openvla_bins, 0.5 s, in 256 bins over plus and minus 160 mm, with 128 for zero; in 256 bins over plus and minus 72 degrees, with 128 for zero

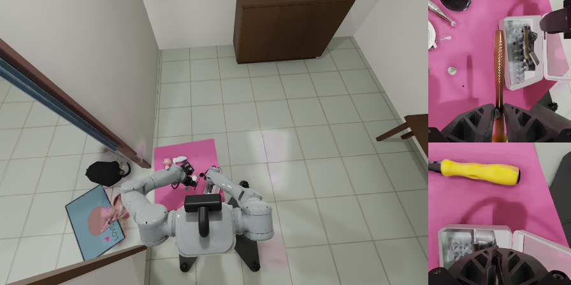R -6 326 1419, 1 40 91, 97 23 -12, 1. L -143 332 1358, 48 52 71, 79 10 -61, 6. Camera 1475, -2 -40 -92

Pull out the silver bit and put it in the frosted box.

130 131 132 128 128 128 0 128 128 128 128 128 128 0
